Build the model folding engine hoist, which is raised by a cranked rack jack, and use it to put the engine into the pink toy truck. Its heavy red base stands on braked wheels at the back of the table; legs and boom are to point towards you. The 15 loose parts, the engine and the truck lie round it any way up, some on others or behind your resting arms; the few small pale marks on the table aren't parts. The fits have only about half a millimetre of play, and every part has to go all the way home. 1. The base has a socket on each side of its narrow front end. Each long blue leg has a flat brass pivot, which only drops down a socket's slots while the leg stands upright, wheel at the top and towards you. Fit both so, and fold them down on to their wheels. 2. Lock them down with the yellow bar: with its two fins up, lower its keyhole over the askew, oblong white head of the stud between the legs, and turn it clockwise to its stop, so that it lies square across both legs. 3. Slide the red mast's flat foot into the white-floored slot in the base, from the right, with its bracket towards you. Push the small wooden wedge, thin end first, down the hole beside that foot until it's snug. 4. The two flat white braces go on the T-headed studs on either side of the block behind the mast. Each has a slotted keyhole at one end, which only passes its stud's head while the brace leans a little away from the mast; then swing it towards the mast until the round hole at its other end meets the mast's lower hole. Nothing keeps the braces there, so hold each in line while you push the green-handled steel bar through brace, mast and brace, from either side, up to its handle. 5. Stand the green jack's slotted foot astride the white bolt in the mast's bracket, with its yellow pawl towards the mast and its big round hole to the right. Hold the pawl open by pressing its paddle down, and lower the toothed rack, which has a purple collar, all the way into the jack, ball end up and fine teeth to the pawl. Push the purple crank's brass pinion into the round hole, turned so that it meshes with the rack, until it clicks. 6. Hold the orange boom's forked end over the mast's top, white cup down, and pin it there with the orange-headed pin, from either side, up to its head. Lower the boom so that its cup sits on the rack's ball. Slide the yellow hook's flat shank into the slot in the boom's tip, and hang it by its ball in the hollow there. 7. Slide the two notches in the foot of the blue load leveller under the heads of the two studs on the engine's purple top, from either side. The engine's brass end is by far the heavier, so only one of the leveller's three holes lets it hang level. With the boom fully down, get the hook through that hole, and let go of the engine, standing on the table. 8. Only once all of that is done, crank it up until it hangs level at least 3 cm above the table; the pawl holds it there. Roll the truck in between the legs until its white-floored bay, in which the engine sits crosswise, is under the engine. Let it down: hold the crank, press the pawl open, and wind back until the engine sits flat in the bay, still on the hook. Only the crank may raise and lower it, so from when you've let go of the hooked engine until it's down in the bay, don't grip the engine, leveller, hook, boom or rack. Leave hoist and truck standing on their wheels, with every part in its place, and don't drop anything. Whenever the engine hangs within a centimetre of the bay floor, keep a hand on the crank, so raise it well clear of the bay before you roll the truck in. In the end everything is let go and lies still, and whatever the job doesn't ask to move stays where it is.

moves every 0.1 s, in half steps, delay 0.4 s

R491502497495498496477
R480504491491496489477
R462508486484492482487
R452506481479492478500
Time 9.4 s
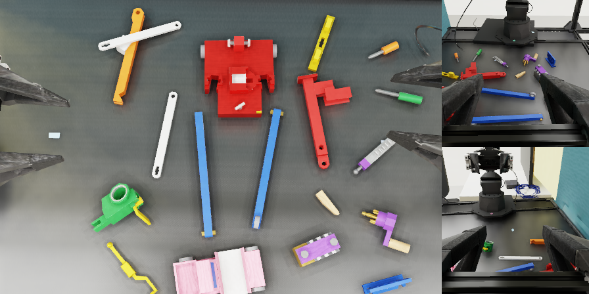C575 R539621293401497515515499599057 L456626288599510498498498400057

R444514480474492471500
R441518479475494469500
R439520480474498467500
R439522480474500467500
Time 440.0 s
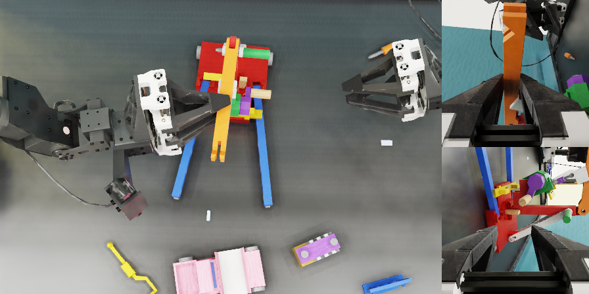C575 R540669314406532489467406509034 L499650303599501516501599489014

R507516500531468489500
R508516502531468489500
R512518504531468489500
R513518506534468490500
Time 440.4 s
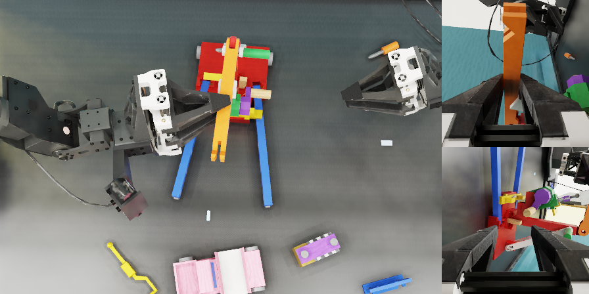C575 R540671312410538481463408491034 L499650303599501516501599489014

R515520509531468489500
R516518513531468489500
R518518517532468491500
R519518518532468491500
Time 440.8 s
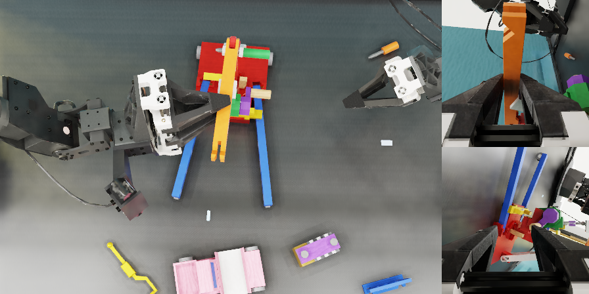C575 R542674312417548472461414467034 L499650303599501516501599489014

R521518522531468489500
R521518522533466488500
R522518526533466488500
R522518531534466490500
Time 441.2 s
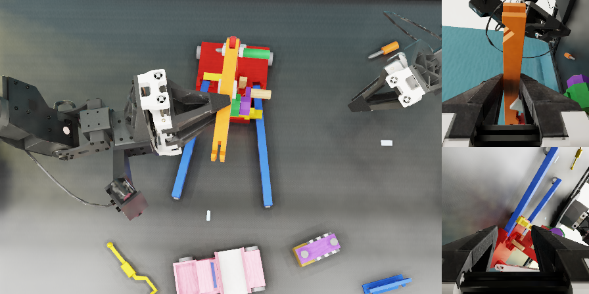C575 R545677313426559466465425444034 L499650303599501516501599489014

R525516534531466489500
R526514536531466489500
R527512537531466489500
R527512542533466488500
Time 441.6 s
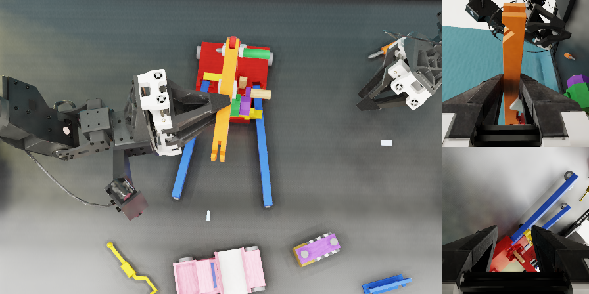C575 R549680316438570465474439425034 L499650303599501516501599489014

R528510544533466488500
R529510548533466488500
R528508551533466488500
R529506552532466486500
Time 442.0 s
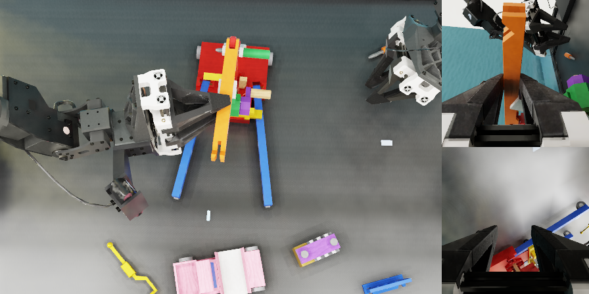C575 R553683320450580466487454412034 L499650303599501516501599489014

R530502557532466486500
R529500560532466486500
R530498561532466486500
R528496561529468486500
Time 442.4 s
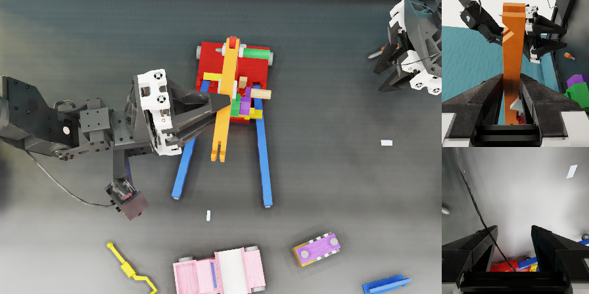C575 R559685327463589472503471404034 L499650303599501516501599489014

R519494547522476490500
R516494542519480492500
R514492539517482494500
R512492537517482494500
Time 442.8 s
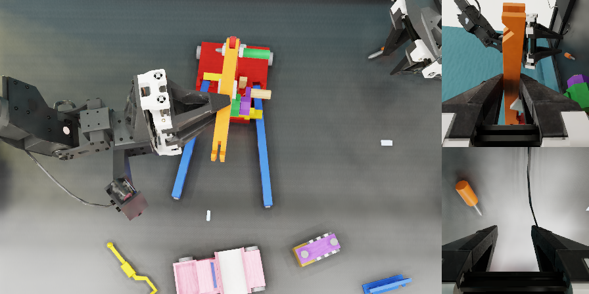C575 R564685335476595481521486403034 L499650303599501516501599489014

R511492536514486493500
R507492529512488497500
R506492527511490498500
R506492527511490498500
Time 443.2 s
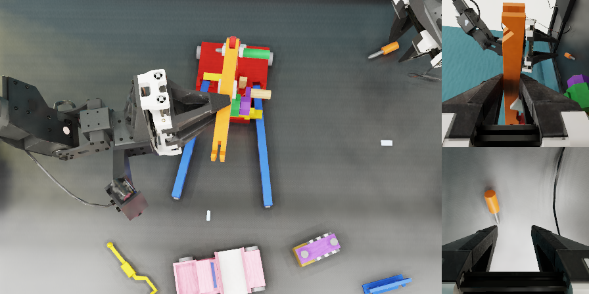C575 R567685340483598487531493405034 L499650303599501516501599489014

R505492530511490495500
R507492529511488495500
R504492524511492498500
R502494518509494499500
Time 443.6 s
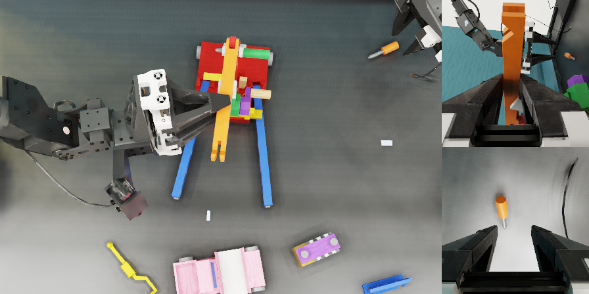C575 R568685343486599490537496407034 L499650303599501516501599489014

R500494514507496500500
R499494513506498501500
R499494513
R498494511
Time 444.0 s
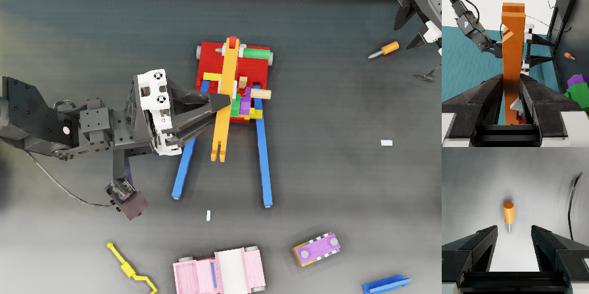C575 R569684345489599493540498408034 L499650303599501516501599489014

R498494511
R500494507
R499496506
hold
R499496503
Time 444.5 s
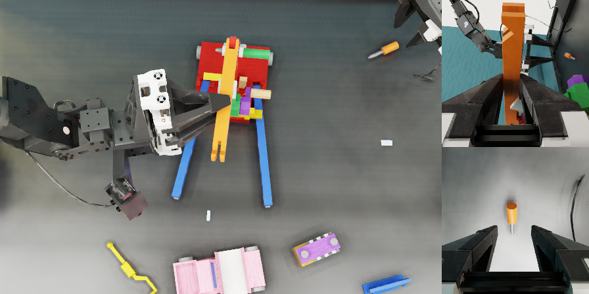C575 R569684346489599494541499409034 L499650303599501516501599489014

hold
hold
hold
R501518497
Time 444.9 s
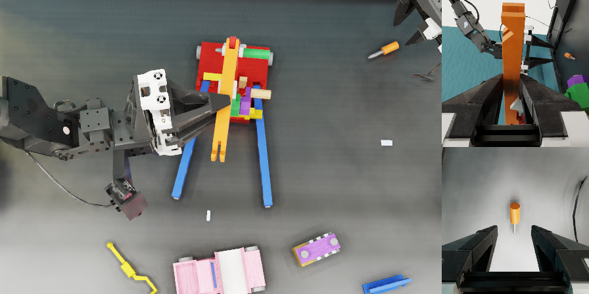C575 R569684347488599495541500409034 L499650303599501516501599489014

R502532496
R503534493
R504538488496502498500
R501538487494502499500
R501540483493500497500
R501534483493500497500
R502526484
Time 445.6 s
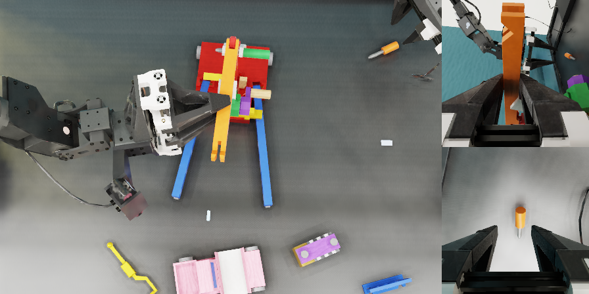C575 R569686348488599498541503409034 L499650303599501516501599489014

R501524483
R502526484
R500528486
R499524484
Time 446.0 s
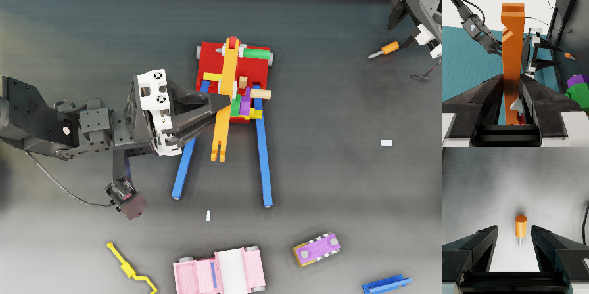C575 R569690348488599497540502409034 L499650303599501516501599489014

R500522481
R500518481
R500516481
R500514481
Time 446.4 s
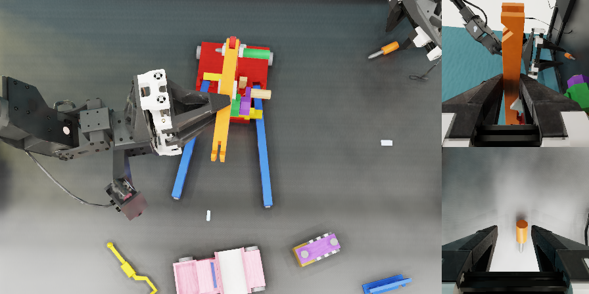C575 R568692349488599497540502408034 L499650303599501516501599489014

R500514481
R498508487
R500504493
R502504496
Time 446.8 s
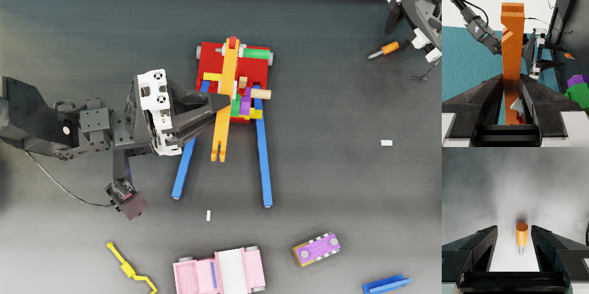C575 R568693348488599497540502408034 L499650303599501516501599489014

hold
hold
hold
hold
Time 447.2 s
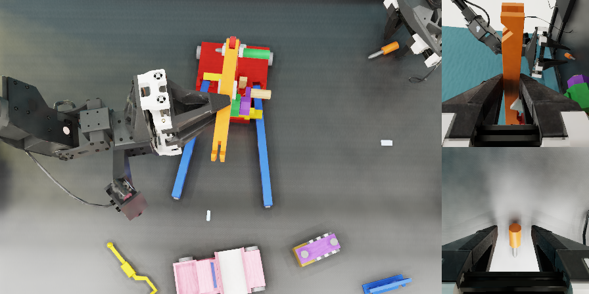C575 R568695346489599495541500409034 L499650303599501516501599489014

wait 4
R500500500500500500466
R499498503503500501466
R499498503503500501480
R500498500500500500490
R500500500500500500490
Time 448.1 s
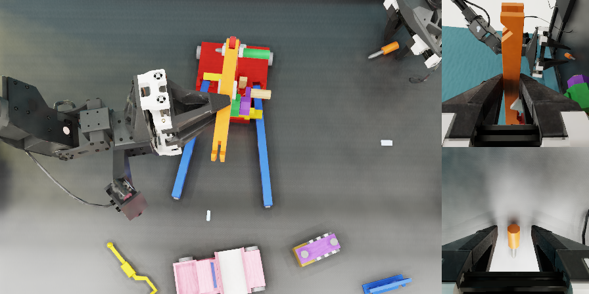C575 R568695346489599495541500409027 L499650303599501516501599489014

R500500500500500500490
hold
hold
hold
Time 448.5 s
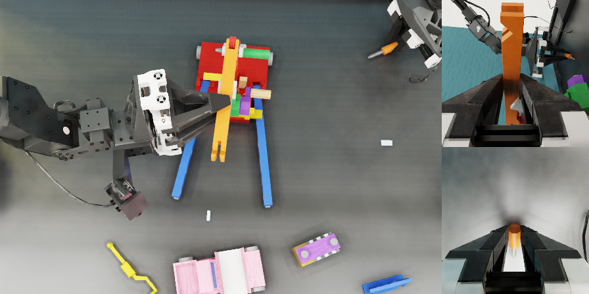C575 R568695346489599495541500409010 L499650303599501516501599489014

hold
R498478501
R500460500
R476432504498508504490
R453416509497518507490
R420412502490526511490
R397414493485530514490
R385416482481530515490
R382416477478530514490
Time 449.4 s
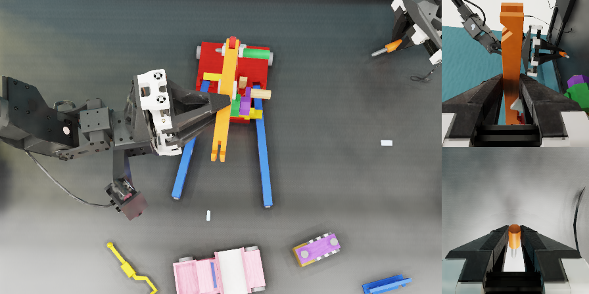C575 R568689345489599492538497407010 L499650303599501516501599489014

R385418467475530514490
R387420459473526510490
R392420451471522507490
R393422446468522506490
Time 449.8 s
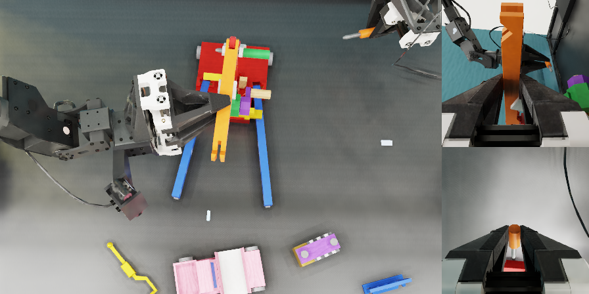C575 R552675342480597485520489403010 L499650303599501516501599489014

R411434451472516504490
R429446461479510504490
R446460473485508503490
R455466479487506502490
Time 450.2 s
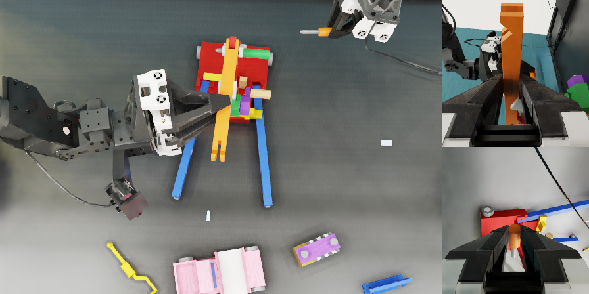C575 R534663335472592473503472404010 L499650303599501516501599489014

R462472482489504502490
R467478486491504501490
R471482488493504500490
R472486490493502500490
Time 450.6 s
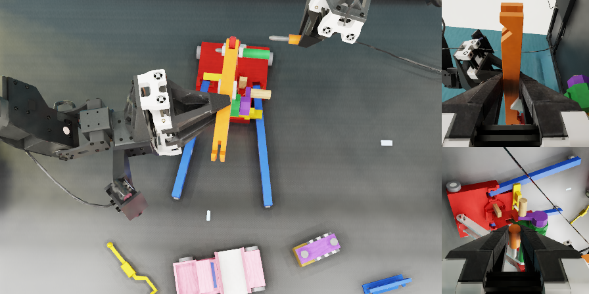C575 R523656328470588463497460408010 L499650303599501516501599489014

R475486490494502502490
R475486490494502502490
R476486492494504502490
R477486494
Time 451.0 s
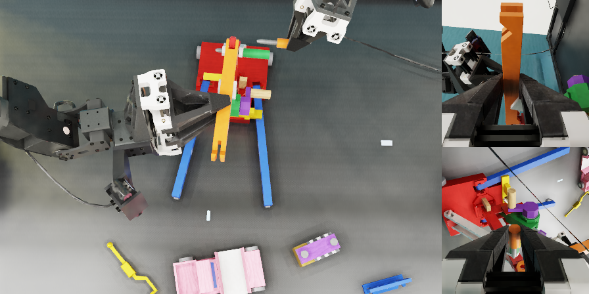C575 R519654325470586459494455411010 L499650303599501516501599489014

R482486495
R486486497
R489488498
R490488499
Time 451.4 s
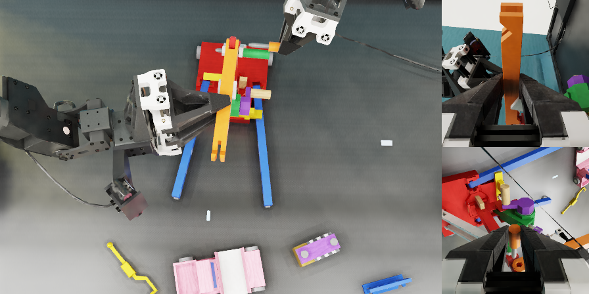C575 R517654324471585456493452413010 L499650303599501516501599489014

R490488499
R490486499
R492490498
R496494498
hold
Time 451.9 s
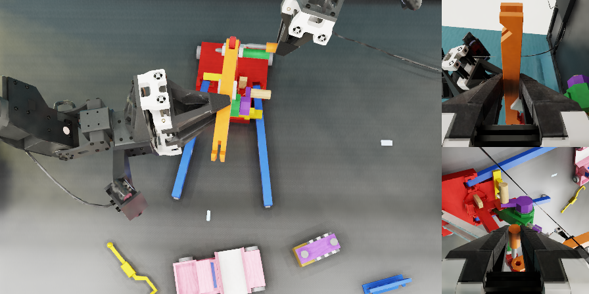C575 R516654324470585456492452413010 L499650303599501516501599489014

hold
hold
L502496503
L503492505
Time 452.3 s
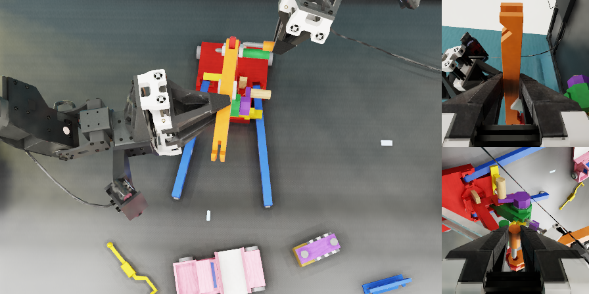C575 R515653324469584455493451413010 L499650303599501516501599489014

L502496506
L502494506
L502496506
L501494509
L502496506
L502496506
L502496506
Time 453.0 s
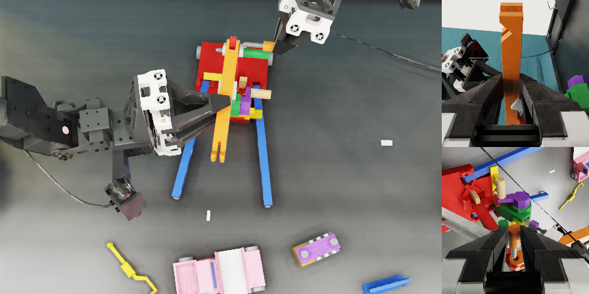C575 R515653324469584455493451413010 L499650303599501515500599489014

L502496506
L501496504
hold
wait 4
R498498501500498500490
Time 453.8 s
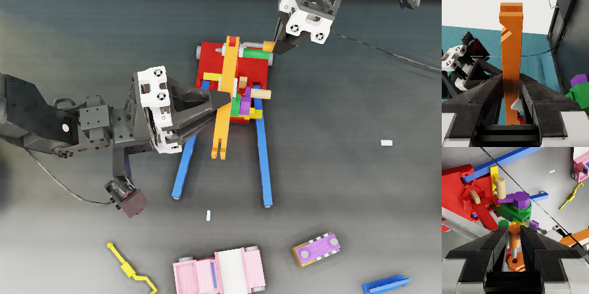C575 R515653324469584455493451413010 L499649304599501516501599489014

hold
R497500499
R496504501
R496504501
R494506499
R494508499
R493508497
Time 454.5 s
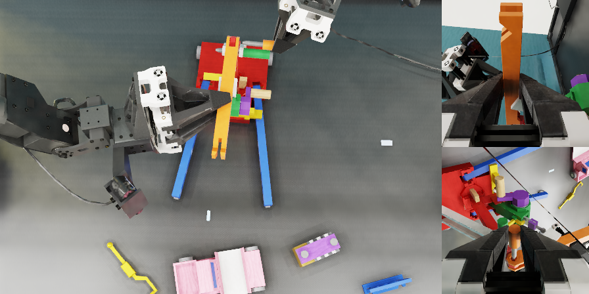C575 R515652324469584456493451413010 L499649304599501516501599489014

R496508498
R494510499
R494510499
R494508499
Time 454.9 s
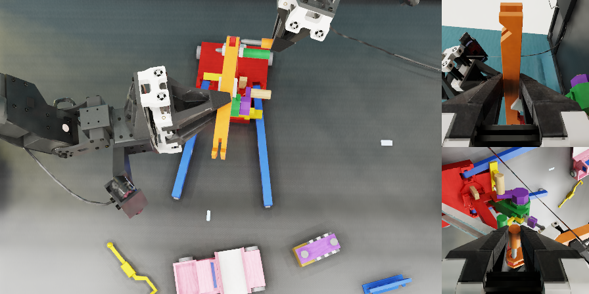C575 R514651324469584456494452413010 L499649304599501516501599489014

R494508499
R496506501
R494506499
R493504497
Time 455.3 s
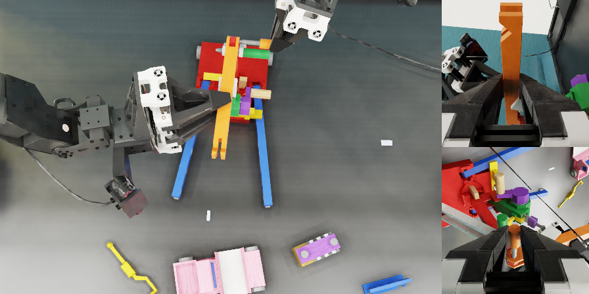C575 R514651324469584456494452413010 L499649304599501516501599489014

R494504499
R497502499
R497504499
R497504499
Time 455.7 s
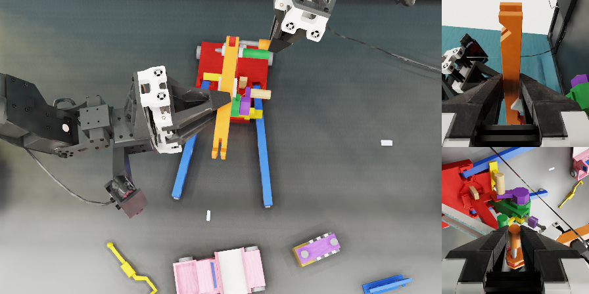C575 R513652324469584455493451413010 L499649304599501516501599489014

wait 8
R497498502
R493500504501500497490
R491500501
R491502501
R491500501
R492500503
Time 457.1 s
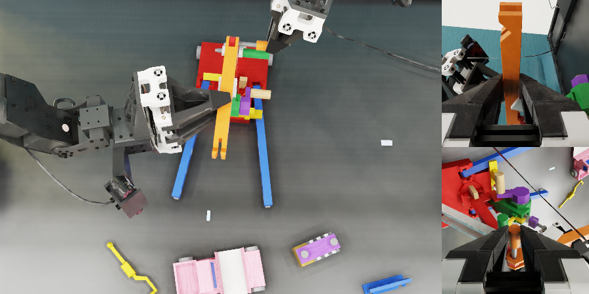C575 R513652324470584455493451413010 L499649304599501516501599489014

R491500501
R491500501
R492500503
R492500503
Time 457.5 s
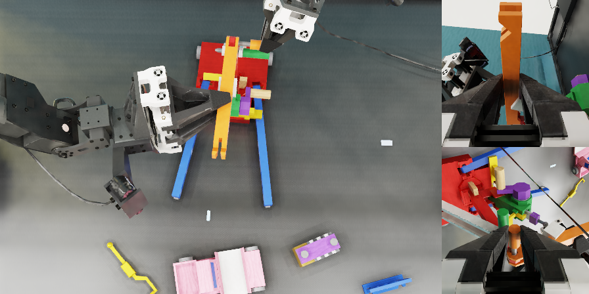C575 R511652324470584455493451413010 L499649304599501516501599489014

R492500503
R491500501
R491500501
R491498501
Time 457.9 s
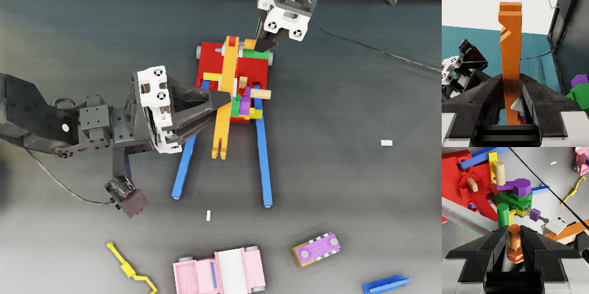C575 R509652324470584455493451413010 L499649304599501516501599489014

R494500502
hold
hold
hold
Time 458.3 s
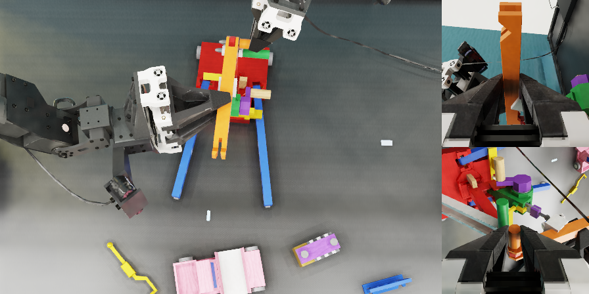C575 R507652324470584455493451413010 L499649304599501516501599489014

R500500500500500500514
R500500500500500500511
R500498500500500500508
hold
hold
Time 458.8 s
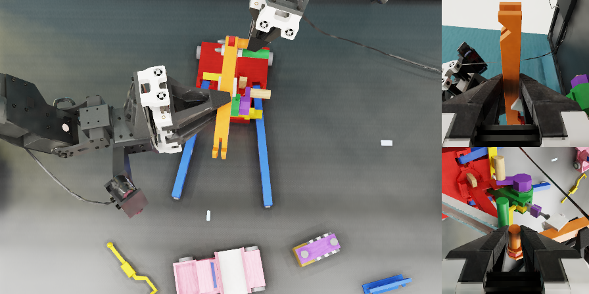C575 R507652325471584455493451413011 L499649304599501516501599489014

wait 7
L501510497512498500490
L499518496521500499490
L501518494519500497490
L499518496516500499490
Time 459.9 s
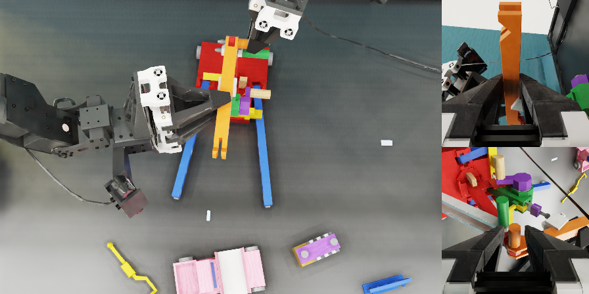C575 R507652325471584455493451413020 L499649304599501516501599489014

L499516498516500499490
L499516498516500499490
L499516498516500499490
L498516501514500500490
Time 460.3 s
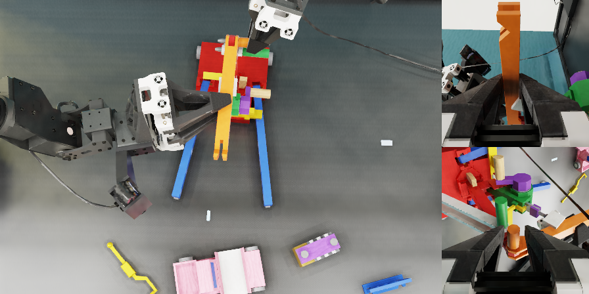C575 R507652325471584455493451413020 L499651304599498517502600498014

L498516501513500498490
L499512498511500498490
L498514501508500502490
L498510501
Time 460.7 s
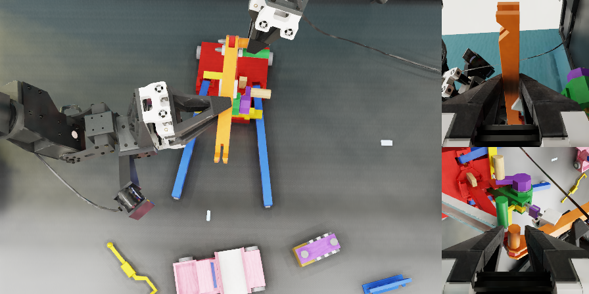C575 R507652325471584455493451413020 L499653304599496516503600507014

L498508501
L498506501
L498506501
L498508501
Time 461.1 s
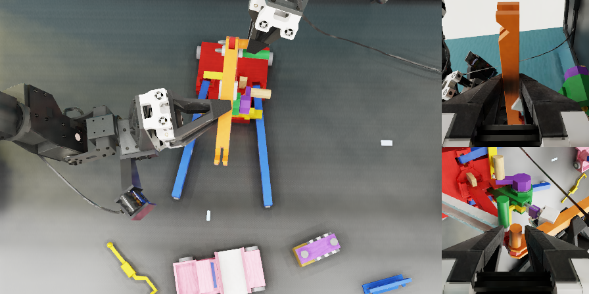C575 R507652325471584455493451413020 L499654303599494516504599513014

hold
hold
hold
hold
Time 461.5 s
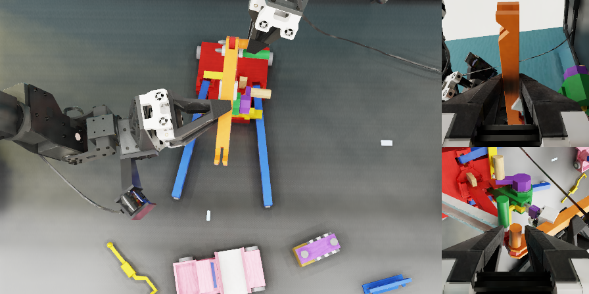C575 R507652325471584455493451413020 L499654304599494515504599514014

L498502501500500500514
L500500500500500500508
L498500501500500500506
hold
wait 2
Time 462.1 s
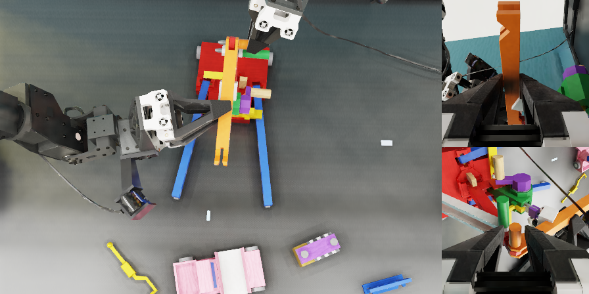C575 R507652325471584455493451413020 L499654303599494515504599515018

R505486508 L485502495498500501513
R512470518 L470502494498500501513
R527452527506500506500 L463498491499500498508
R543444536510498512500 L463490491
R559448528521494522500 L473492491495500496500
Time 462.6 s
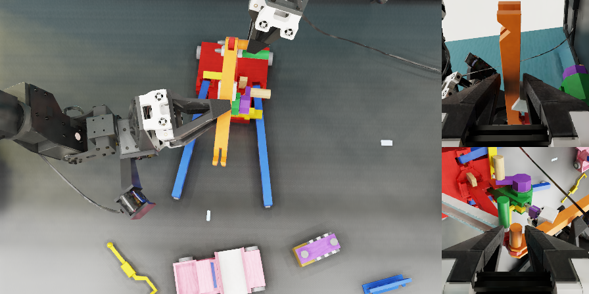C575 R507652325471584455493451413020 L499655304599494515503599515024

R572464520526490526500 L482494490490502499500
R575480508529490526500 L492496491488502500500
R576492503530490524500 L496496491486502500500
R575500498533490521500 L496502491482500502500
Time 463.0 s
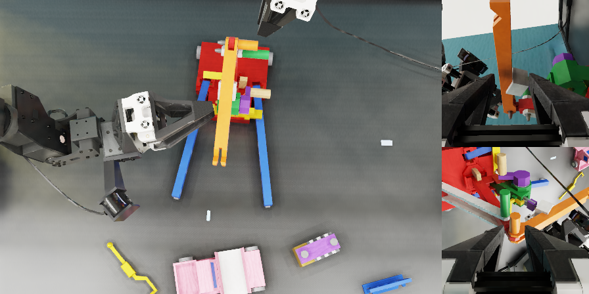C575 R511645328468585458497454411020 L493656304599496516502599514034

R576508496534490519500 L498502489477500501500
R573516495531490515500 L499506491468500502500
R568522494530490514500 L499512491462500504500
R558524493525492510500 L497514492458498506500
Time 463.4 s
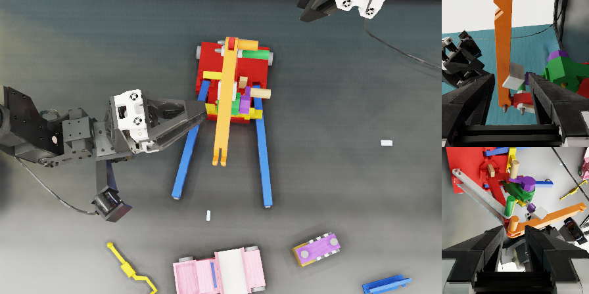C575 R524640330457585471510472404020 L491657304599498517501600507034

R549526494520494506500 L497514492457496507500
R529522498511498502500 L499512491456496505500
R516518502 L500514488454496503500
R507518503 L498514489456494505500
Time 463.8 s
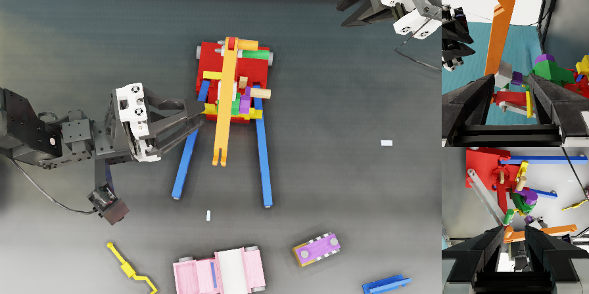C575 R535640328449584485518493402020 L491660304598504519498599488034

R504516502 L496514491456492505500
R504514502 L497514488456492505500
R505514504 L497514488454492503500
R504512502 L497514488456490505500
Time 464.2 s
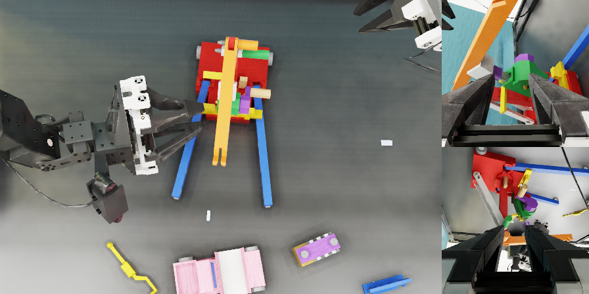C575 R540641327446584490520501402020 L490664304597514521495592461034

R503510501 L497512488457490504500
R501506502 L496514483457490504500
L497512485456490502500
L498510482456490502500
